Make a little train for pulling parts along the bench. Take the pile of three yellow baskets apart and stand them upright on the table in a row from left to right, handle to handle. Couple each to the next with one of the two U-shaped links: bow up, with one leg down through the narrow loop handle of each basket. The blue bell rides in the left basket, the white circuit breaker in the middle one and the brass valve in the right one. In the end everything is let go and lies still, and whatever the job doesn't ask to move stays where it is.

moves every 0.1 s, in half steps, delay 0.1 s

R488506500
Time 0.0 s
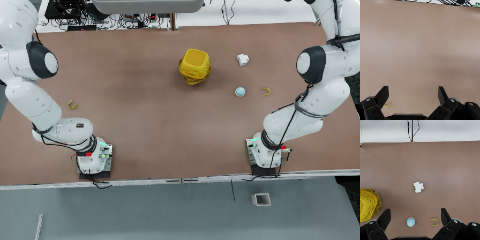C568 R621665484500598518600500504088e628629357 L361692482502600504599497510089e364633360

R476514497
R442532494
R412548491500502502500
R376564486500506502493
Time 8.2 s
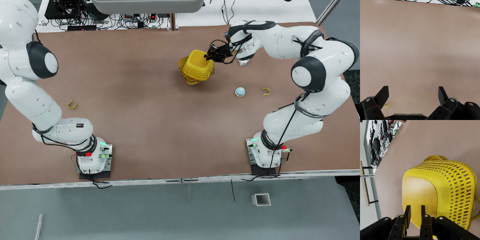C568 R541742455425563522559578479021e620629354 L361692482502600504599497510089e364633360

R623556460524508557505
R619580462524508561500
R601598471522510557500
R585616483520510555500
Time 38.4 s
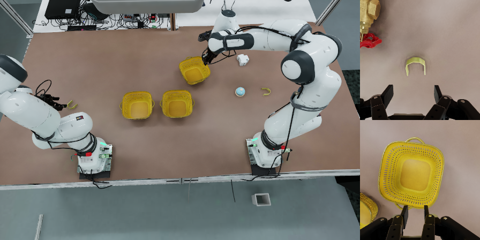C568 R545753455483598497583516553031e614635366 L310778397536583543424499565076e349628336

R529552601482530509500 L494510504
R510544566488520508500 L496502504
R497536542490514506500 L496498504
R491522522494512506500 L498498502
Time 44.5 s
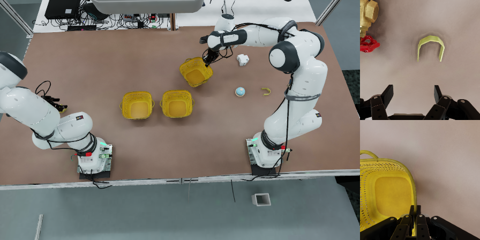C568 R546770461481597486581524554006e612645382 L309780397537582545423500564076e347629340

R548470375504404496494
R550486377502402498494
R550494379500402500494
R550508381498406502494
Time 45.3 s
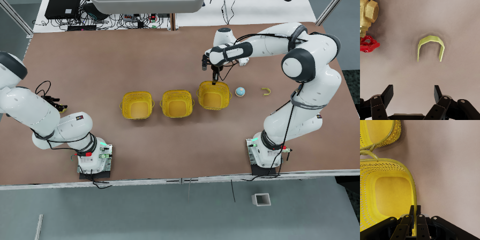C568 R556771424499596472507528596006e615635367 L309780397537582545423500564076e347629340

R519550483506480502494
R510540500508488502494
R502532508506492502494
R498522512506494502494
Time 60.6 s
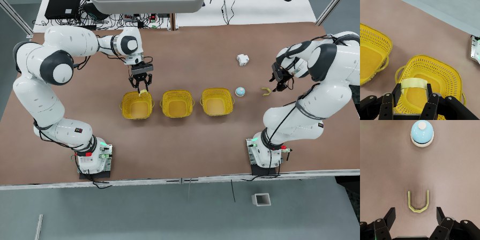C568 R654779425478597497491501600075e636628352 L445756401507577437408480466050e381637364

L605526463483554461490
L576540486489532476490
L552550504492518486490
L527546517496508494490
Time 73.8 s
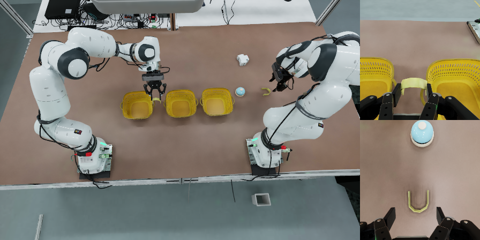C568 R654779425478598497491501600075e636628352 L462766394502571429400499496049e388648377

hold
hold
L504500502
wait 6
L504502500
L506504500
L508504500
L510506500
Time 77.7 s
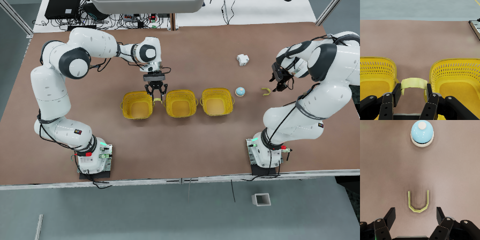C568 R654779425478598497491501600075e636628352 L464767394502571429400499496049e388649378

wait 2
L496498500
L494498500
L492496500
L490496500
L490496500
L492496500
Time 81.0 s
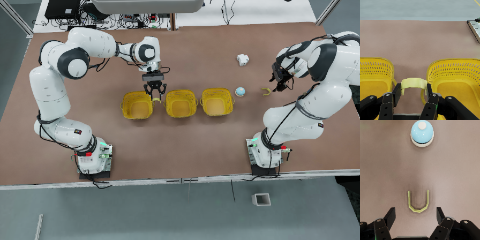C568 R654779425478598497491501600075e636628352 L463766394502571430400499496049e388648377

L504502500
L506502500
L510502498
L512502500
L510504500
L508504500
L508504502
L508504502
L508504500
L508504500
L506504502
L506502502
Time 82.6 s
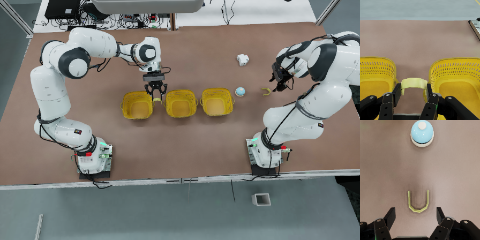C568 R654779425478598497491501600075e636628352 L464767394503571429400500496049e388649378

hold
hold
hold
hold
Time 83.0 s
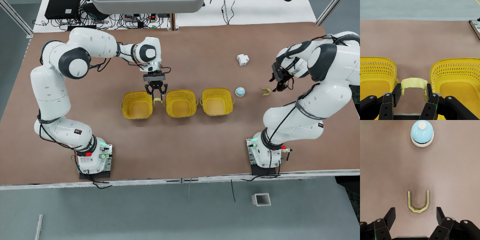C568 R654779425478598497491501600075e636628352 L464767394502571429400499496049e388649378

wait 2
L494502500
L490504500
L490510500
L490516500
L490522500
L492528500
L492526502
L494526504
L494528506
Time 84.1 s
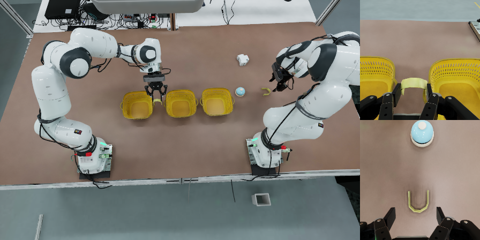C568 R654779425478598497491501600075e636628352 L464769393502569428400499496049e389650379

L496526506
L496522506
L494520506
L494516508
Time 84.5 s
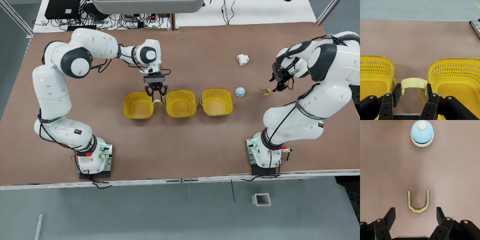C568 R654779425478598497491501600075e636628352 L464770393503569428400499495049e389651379

L494514508
L494514508
L494512506
L494510502
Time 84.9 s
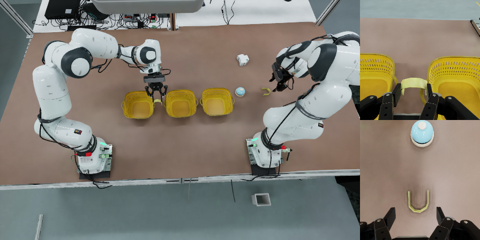C568 R654779425478598497491501600075e636628352 L464771394503570429400499495049e389651380

L494506500
L496504498
L496500498
hold
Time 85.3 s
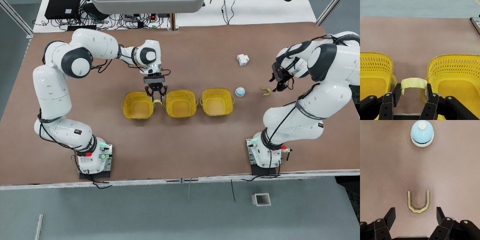C568 R654779425478598497491501600075e636628352 L464772394502571429400499496049e389651380

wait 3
L498490500
L498482500
L498476500
L498468500
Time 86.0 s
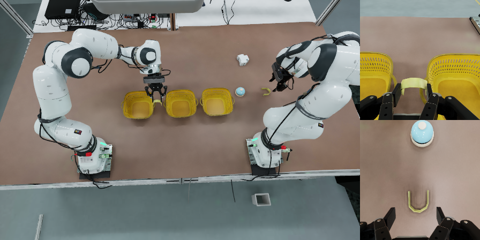C568 R654779425478598497491501600075e636628352 L463772394502571429400499496049e389651379

L498464498
L498460496
L498458494
L498458494
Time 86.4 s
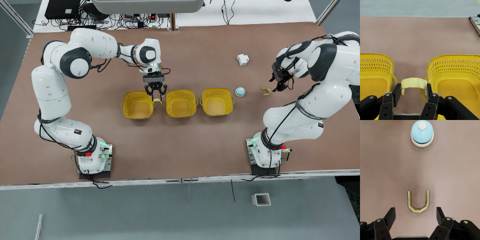C568 R654779425478598497491501600075e636628352 L463770395502572430400500497049e389650378

L500464492
L500472492
L502478490
L502482490
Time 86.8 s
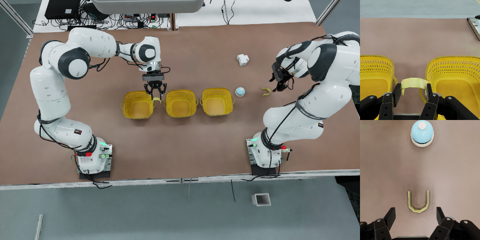C568 R654779425478598497491501600075e636628352 L463767395501572431400499497049e388648377

L502482490494498500490
L502482490494498500490
L504482492
L506486496
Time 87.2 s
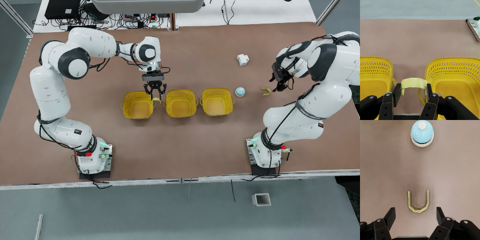C568 R654779425478598497491501600075e636628352 L463766394501571430400499498049e388648377

L506488498
L504494500
hold
hold
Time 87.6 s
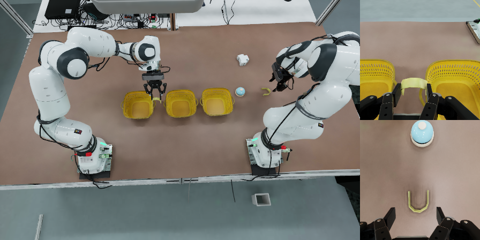C568 R654779425478598497491501600075e636628352 L463765394502571429400500497049e388648377

hold
hold
hold
hold
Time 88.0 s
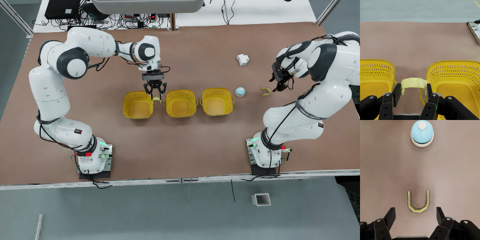C568 R654779425478598497491501600075e636628352 L463765394502570429400500497049e387648377

hold
L490504500
L480506499
L470508499
L460508497
L458508497
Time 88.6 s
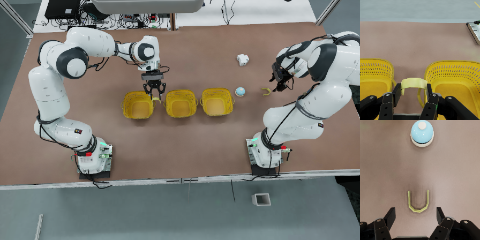C568 R654779425478598497491501600075e636628352 L462765394502570429400499495049e387648377

L460506497
L462504497504504498490
L470502497504504496490
L472502497506504496490
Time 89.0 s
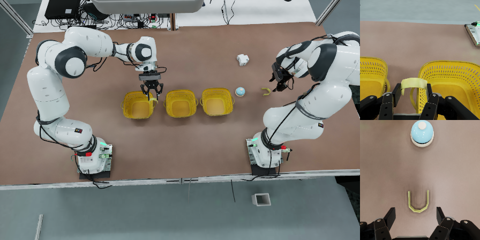C568 R654779425478598497491501600075e636628352 L458766393503569428400498494049e385647377

L472504499506506496490
L472506499506506496490
L472506501506504496490
L476506501506504496490
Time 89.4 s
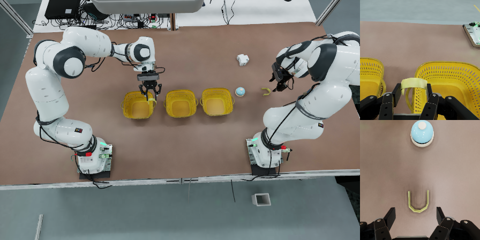C568 R654779425478598497491501600075e636628352 L455766393502569427400498494049e384646376

L480506503506504496490
L484506504506504496490
L488506504506506496490
L488506504506506496490
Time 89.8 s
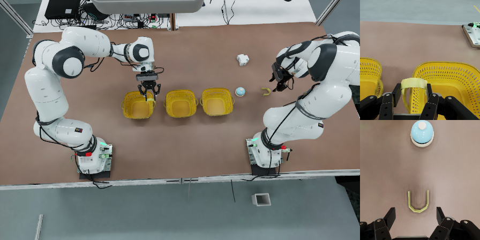C568 R654779425478598497491501600075e636628352 L454766393502569427400497494049e384646376

L488506504506506496490
L488506504506504496490
L490504504
L492502502
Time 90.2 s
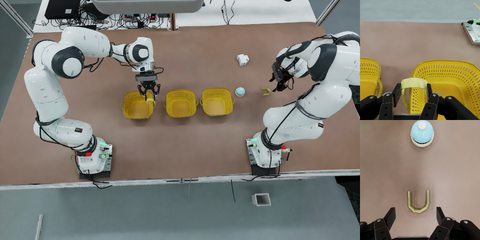C568 R654779425478598497491501600075e636628352 L453766393503570428400499496049e384645375

L496500502
hold
hold
L502504500
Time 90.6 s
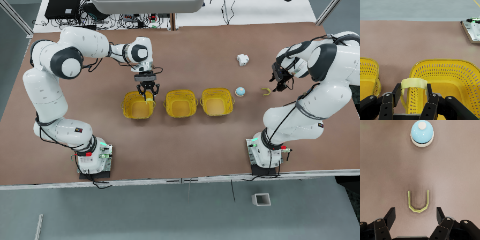C568 R654779425478598497491501600075e636628352 L452766393503571429400500496049e383644374

L502504500
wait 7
L502508502
L502514502
L502520500
L500524500
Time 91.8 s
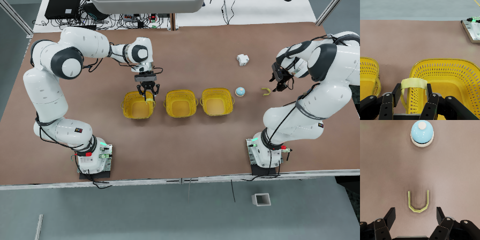C568 R654779425478598497491501600075e636628352 L453767393503571430400500496049e384644374

L500526500
L500526500
L494520500
L488512500
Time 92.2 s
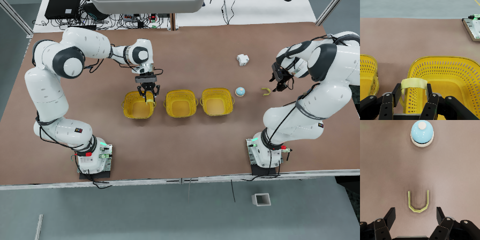C568 R654779425478598497491501600075e636628352 L453770393503571429400500496049e384646375

L482506499
L478504499
L476502499e480496503
L472500499e476494501
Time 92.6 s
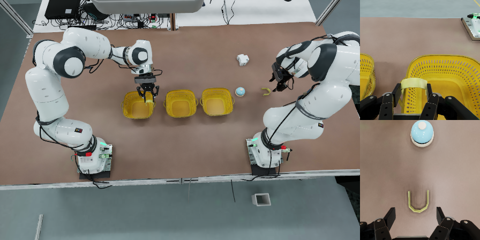C568 R654779425478598497491501600075e636628352 L451772393502570429400499496049e384646376

L478488499
L486480498
L492472496
L494466494
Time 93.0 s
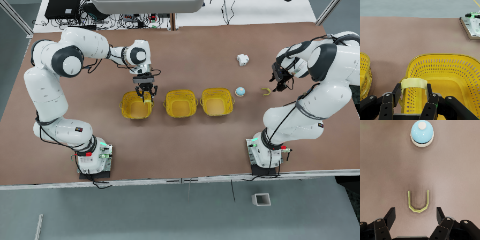C568 R654779425478598497491501600075e636628352 L449772394503570429400499496049e382646376

L492460494
L490456492
L500462492
L510470492
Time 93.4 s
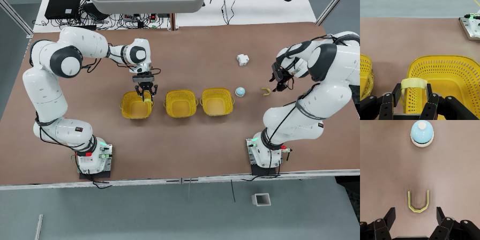C568 R654779425478598497491501600075e636628352 L449769394502571430400500497049e382645375

L520476493
L526480493
L532482497e494510514
L538484499e497514518
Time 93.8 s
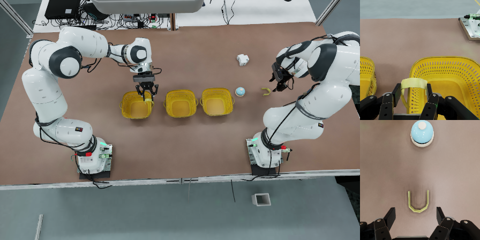C568 R654779425478598497491501600075e636628352 L451768393502572430400501498049e382644374

L542486499496496504490
L540492503496496504490
L536494505496496504490
L534496505496496502490
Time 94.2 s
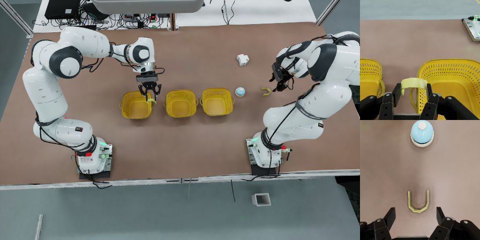C568 R654779425478598497491501600075e636628352 L455766393502572431400501498049e383645375

L532496505496498504490
L530496505
L530494505
L530494503496498504490
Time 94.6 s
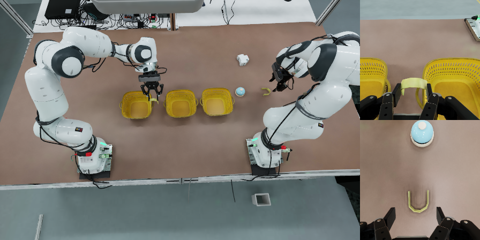C568 R654779425478598497491501600075e636628352 L459767393502572430400501497049e384647377

L524492503496498504490
L516492500496498504490
L512492500496498504490
L508492500496498504490
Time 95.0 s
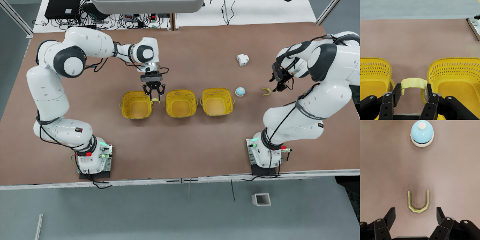C568 R654779425478598497491501600075e636628352 L461767393503572430400501498049e385648378

L508492500496498504490
L508492500496498504490
L506492502
L504494502
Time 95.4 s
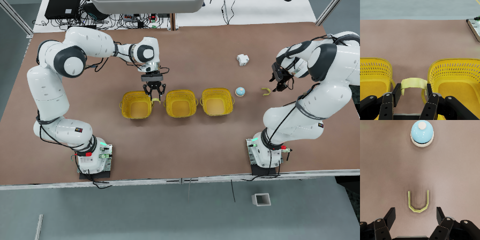C568 R654779425478598497491501600075e636628352 L462766393502571430400500497049e385648378

hold
hold
hold
hold
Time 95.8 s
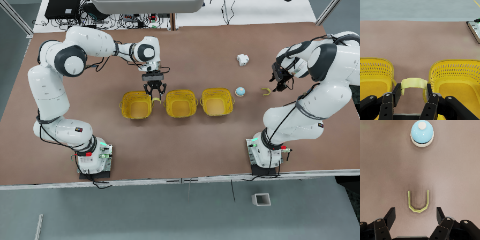C568 R654779425478598497491501600075e636628352 L462766394502570429400499497049e385649379

hold
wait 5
L488500500
L478500499
L468500499
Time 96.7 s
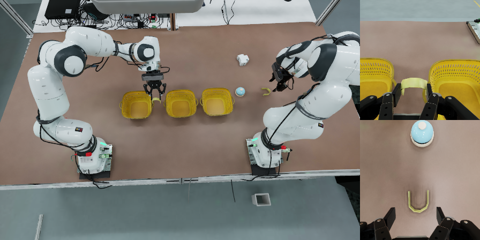C568 R654779425478598497491501600075e636628352 L462766394502570429400499497049e384649379

L460500499
L456498497
L454494497
L456492495
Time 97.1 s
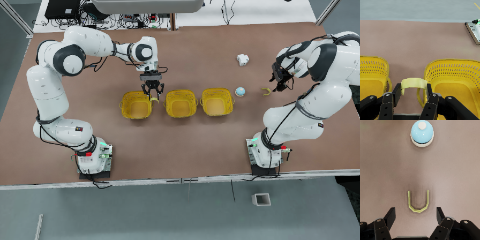C568 R654779425478598497491501600075e636628352 L459767394502570428400498495049e383649379

L458490495
L462492495
L466492495
L466492495
